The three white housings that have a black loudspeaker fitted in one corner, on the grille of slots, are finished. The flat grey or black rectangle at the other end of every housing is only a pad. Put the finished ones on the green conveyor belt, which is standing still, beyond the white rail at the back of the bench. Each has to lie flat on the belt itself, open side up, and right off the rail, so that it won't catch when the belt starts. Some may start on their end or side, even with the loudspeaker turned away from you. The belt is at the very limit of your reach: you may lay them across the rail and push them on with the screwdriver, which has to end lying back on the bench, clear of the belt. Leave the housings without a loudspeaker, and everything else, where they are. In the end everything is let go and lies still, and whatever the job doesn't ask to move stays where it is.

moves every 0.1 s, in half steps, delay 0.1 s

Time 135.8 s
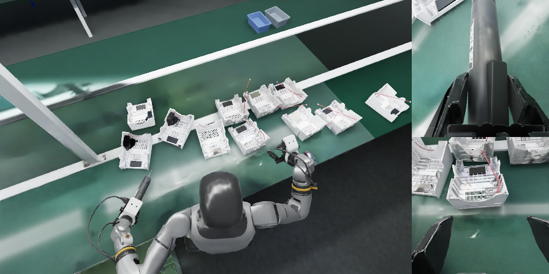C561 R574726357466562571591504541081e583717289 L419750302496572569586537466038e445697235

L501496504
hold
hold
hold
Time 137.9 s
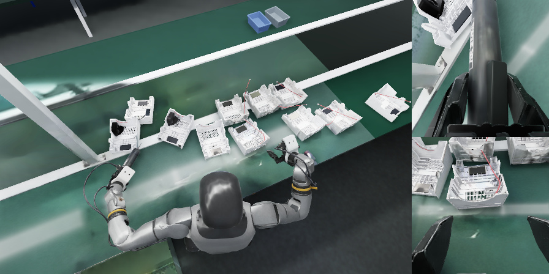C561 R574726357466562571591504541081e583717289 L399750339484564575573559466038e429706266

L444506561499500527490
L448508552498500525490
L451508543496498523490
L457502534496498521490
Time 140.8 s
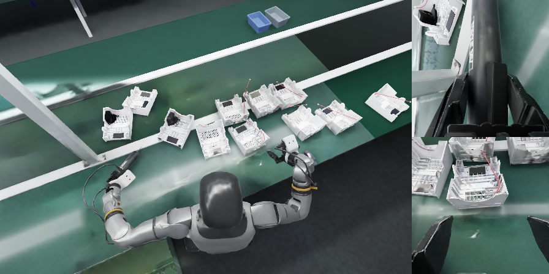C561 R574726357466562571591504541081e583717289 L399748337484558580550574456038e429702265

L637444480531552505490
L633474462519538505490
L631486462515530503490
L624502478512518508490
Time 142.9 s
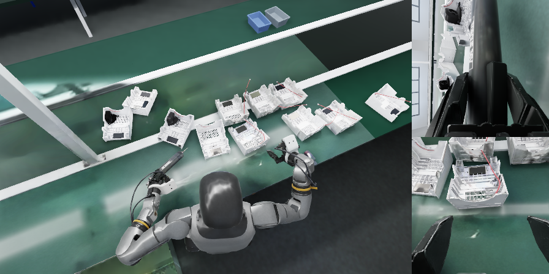C561 R574726357466562571591504541081e583717289 L445746338503542591529587459038e433708255

L494538546492496501490
L490534545492498501490
L485530541492500501490
L479522542494502501490
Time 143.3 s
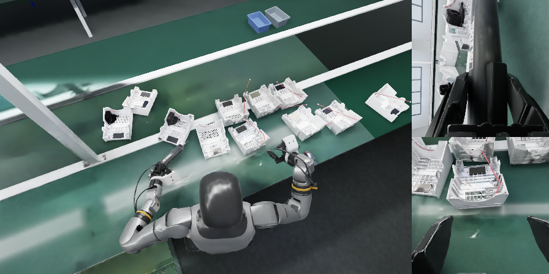C561 R574726357466562571591504541081e583717289 L445749348502542591529587460038e432715264

L478512549
L474508560498502500490
L472506570
L471512574
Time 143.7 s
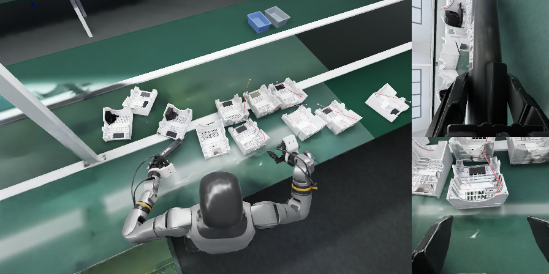C561 R574726357466562571591504541081e583717289 L442750358504541591527587459038e432718272

L471514574496496501490
L473514576496492503490
L475514576495488505490
L479512573495484507490
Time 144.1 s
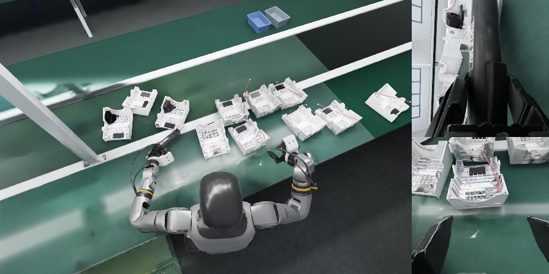C561 R574726357466562571591504541081e583717289 L439751372502541591529587460038e436722285

L480510571496480509490
L482506558496478509490
L484500548496478511490
L487494527497484509490
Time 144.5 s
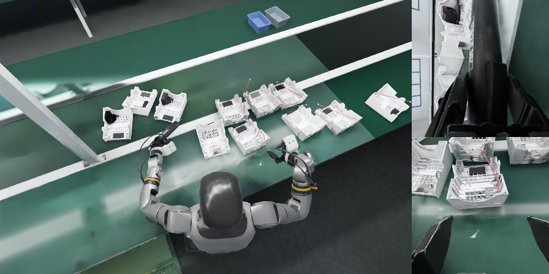C561 R574726357466562571591504541081e583717289 L438754384492543590531587461038e442724297

L488492512499492506490
L489490506
L491490506
L491492506
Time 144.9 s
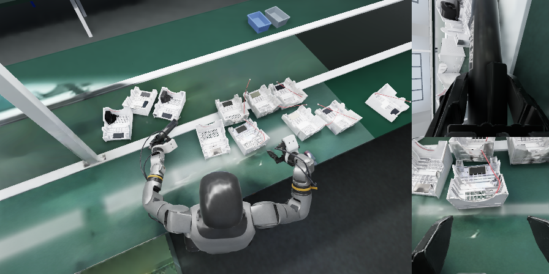C561 R574726357466562571591504541081e583717289 L438754386488544589530587462038e444724300

L491490506
L492492503
L498492502
L501492504
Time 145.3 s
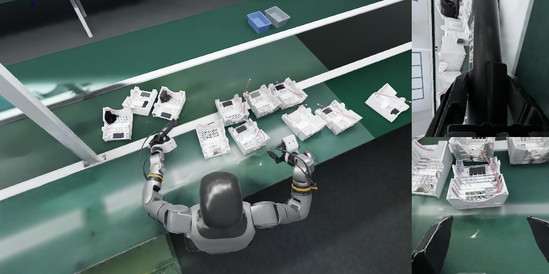C561 R574726357466562571591504541081e583717289 L436754386486544589530587461038e444724300

L501494504
L503494504
L502496502
hold
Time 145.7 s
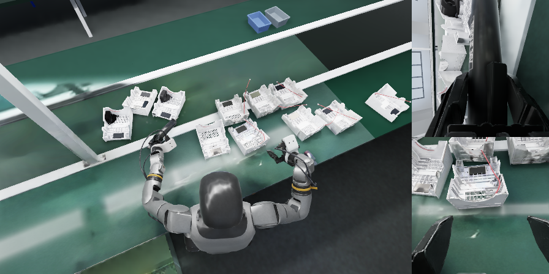C561 R574726357466562571591504541081e583717289 L436753387486544589530587461038e443723299

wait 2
L501490482
L500484464
L501474425497498484490
L502464400495498470490
L511462401493498450490
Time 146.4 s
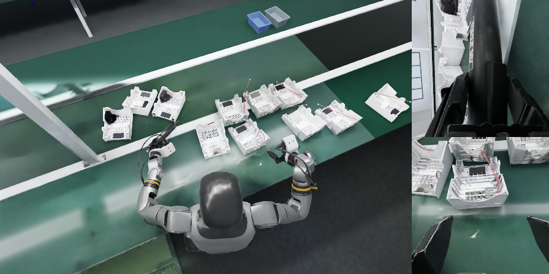C561 R574726357466562571591504541081e583717289 L435752377487547588532585459038e439723291

L520462417493498436490
L521472427489494429490
L515480426483490430490
L517488424481488430490
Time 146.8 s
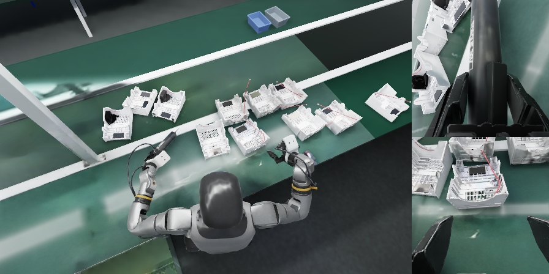C561 R574726357466562571591504541081e583717289 L438748361503555583561565455038e434721276

L518494422479486431490
L520508419478486435490
L520518417477488437490
L517534424474490448490
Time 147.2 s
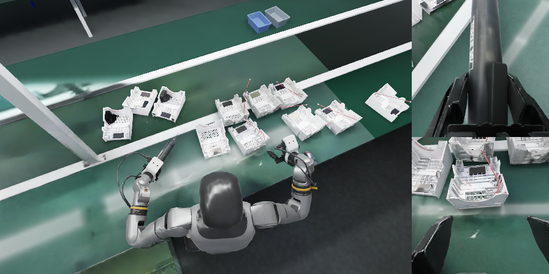C561 R574726357466562571591504541081e583717289 L440749347518562577584531455038e435721267

L514546432474490456490
L510550454481494471490
L507552468484496480490
L505546481492500489490
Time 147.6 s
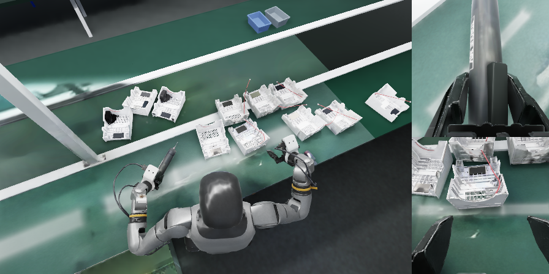C561 R574726357466562571591504541081e583717289 L442756338527565571591507459038e437722261

L507542484495502493490
L506528487495502495490
L508516486495502495490
L508510486497502496490
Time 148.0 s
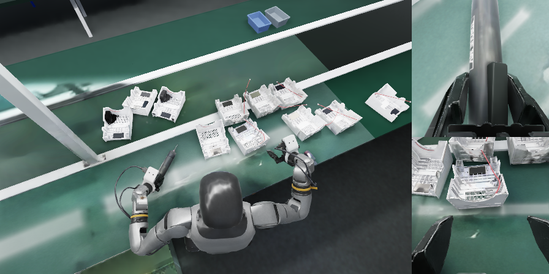C561 R574726357466562571591504541081e583717289 L441761337528566570591504459038e438724261

L506508487497502496490
L506508487497502496490
L508508486495504495490
L506506491497502494490
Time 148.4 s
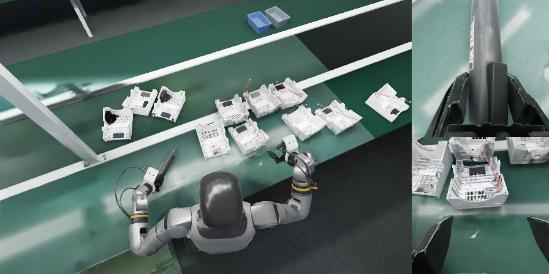C561 R574726357466562571591504541081e583717289 L441761337528566570591505459038e438724261

L505506493
L503504493
L501504496
L501504496
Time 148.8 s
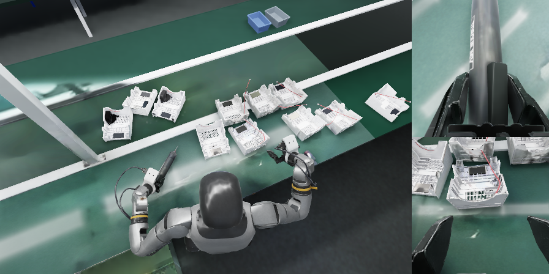C561 R574726357466562571591504541081e583717289 L442761336529566569591503458038e438724260

L502504498
L502504498
L500502498
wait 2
L500502498498500500525
L500502498498500500525
L498502498500500502521
L496500501500500502505
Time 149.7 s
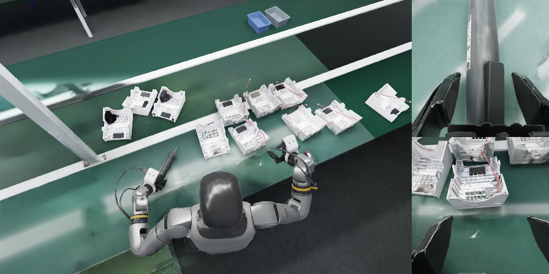C561 R574726357466562571591504541081e583717289 L443761336531566568591501458059e438724260

L495486497
L495474493
L492446487
L491428485
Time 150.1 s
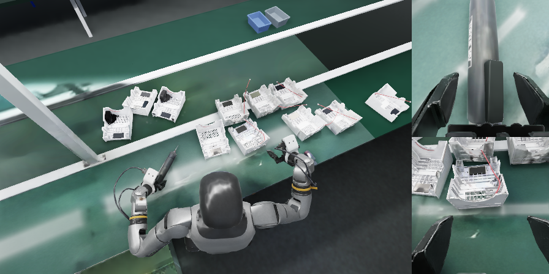C561 R574726357466562571591504541081e583717289 L442759335530567568591502458062e438722259

L491410481
L490402479
L492432487
L495466497
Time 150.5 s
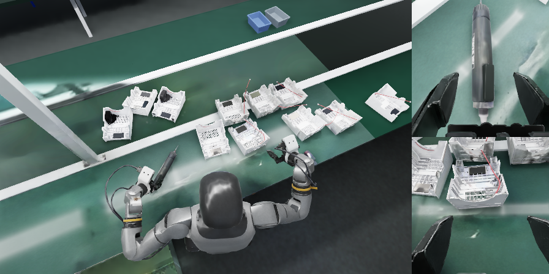C561 R574726357466562571591504541081e583717289 L441745331531567568590502457062e435716257

L496490501
L496496501
L496496501
L496498501
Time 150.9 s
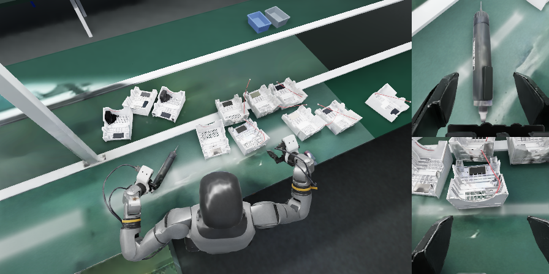C561 R574726357466562571591504541081e583717289 L440742331531566568591502458062e435715256

hold
hold
hold
hold
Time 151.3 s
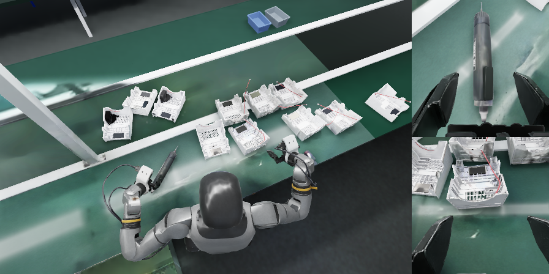C561 R574726357466562571591504541081e583717289 L440742331530566568591502458062e435715256

hold
hold
hold
hold
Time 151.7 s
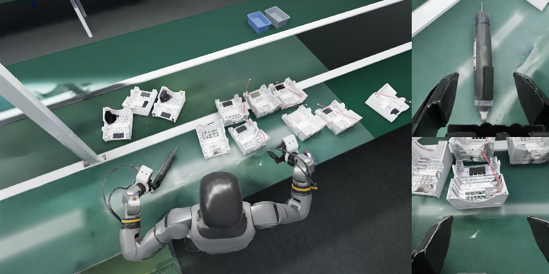C561 R574726357466562571591504541081e583717289 L440742331530566569591502458062e435715256

hold
hold
hold
hold
